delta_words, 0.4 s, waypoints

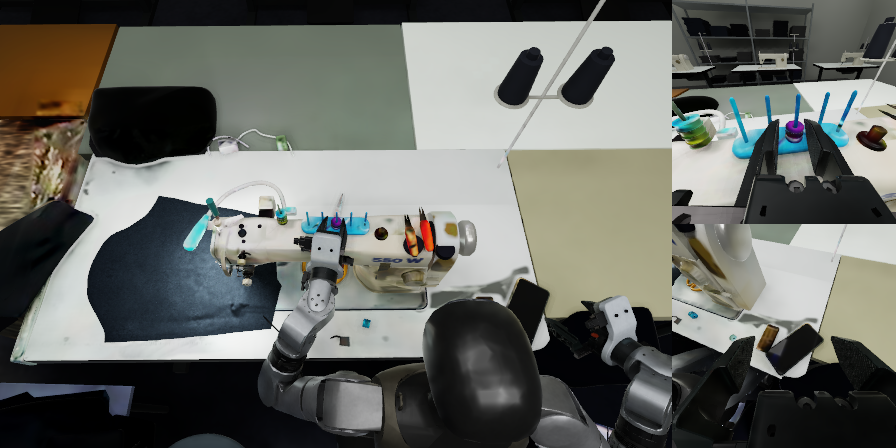R 436 753 185, -32 61 72, 93 5 37, 82. L -4 687 348, 16 10 98, 99 0 -16, 26. Camera 937, 0 90 45, 100 0 0

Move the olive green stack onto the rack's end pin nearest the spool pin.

L left 12 up 11 near 37 tipnear 3 cw 4 tipright 1 close 1
